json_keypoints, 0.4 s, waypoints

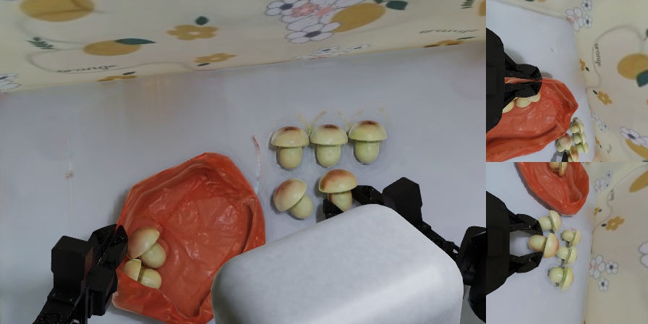R 278 -141 32, 61 36 -70, 37 -92 -15, 43. L 267 249 86, 66 -28 -69, -39 -92 0, 1. Camera 119 55 1105, 22 -3 -97, -14 -99 0
{"right": {"points": [203.9, -184.0, 116.5, 265.9, -111.6, 37.0, 289.2, -169.6, 27.5]}, "left": {"points": [186.8, 281.9, 169.1, 262.5, 238.7, 85.9, 270.7, 258.3, 85.9]}}

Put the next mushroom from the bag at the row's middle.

{"right": {"points": [203.8, -185.6, 104.7, 273.6, -133.4, 21.6, 280.9, -151.8, 18.6]}, "left": {"points": [186.9, 281.9, 169.0, 262.9, 239.3, 85.8, 270.6, 257.8, 85.8]}}
